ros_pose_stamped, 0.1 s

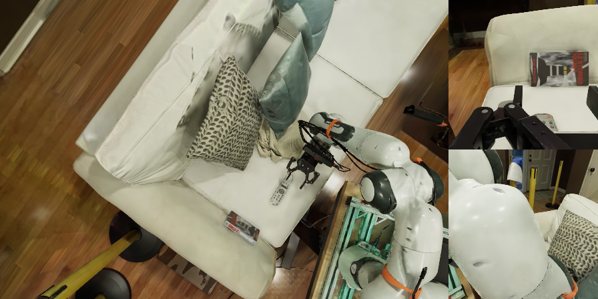R 298 -227 324, 24 96 -18, 96 -25 -9, 69. Camera 612 -204 1658, 2 -5 -100, -95 -32 0
pose: {position: {x: 0.2979, y: -0.2267, z: 0.3243}, orientation: {x: -0.624, y: -0.445, z: -0.487, w: 0.419}}
gripper: {position: 0.0687}

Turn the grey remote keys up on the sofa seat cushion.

pose: {position: {x: 0.2971, y: -0.2252, z: 0.3269}, orientation: {x: -0.622, y: -0.447, z: -0.489, w: 0.417}}
gripper: {position: 0.0691}
